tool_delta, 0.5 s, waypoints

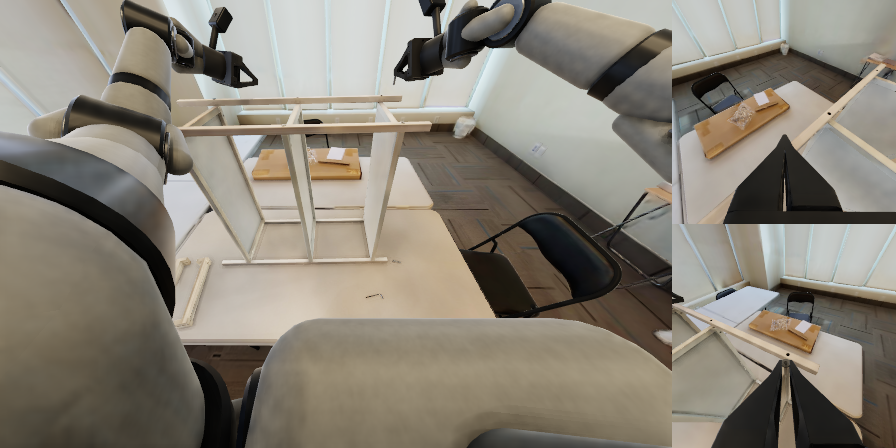R 162 69 620, -46 34 82, 87 0 48, 9. L -234 95 669, 59 41 70, 77 0 -64, 0. Base. Camera 678, 0 71 70, 100 0 0

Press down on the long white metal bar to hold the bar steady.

R497508521498499501491 L496500502499502500500 B500500500
